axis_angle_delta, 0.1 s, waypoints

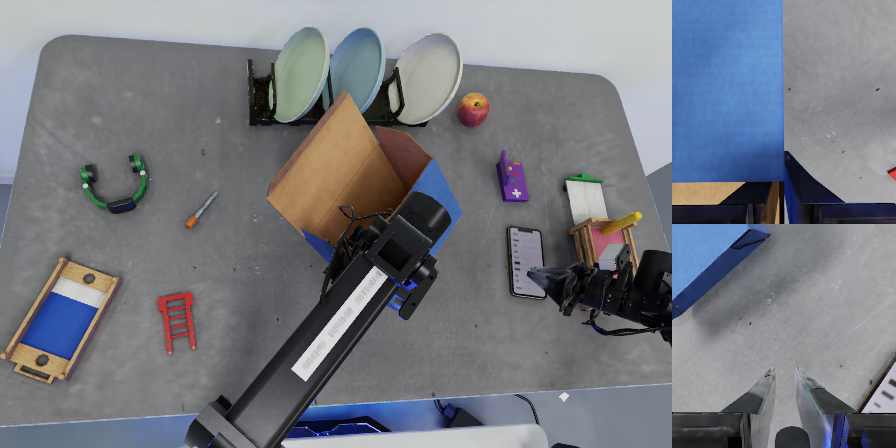R 335 -295 129, 48 64 -60, 50 -76 -42, 12. L 342 66 189, 28 9 -96, -78 60 -17, 3. Camera 145 206 860, 35 -18 -92, -5 -98 17

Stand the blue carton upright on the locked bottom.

right position: -1.1 -4.0 1.6; rotation: 0.07 0.62 -0.78 22.4; gripper: 2.2
left position: 1.4 -1.1 0.9; rotation: 0.48 -0.55 -0.68 19.9; gripper: 0.0
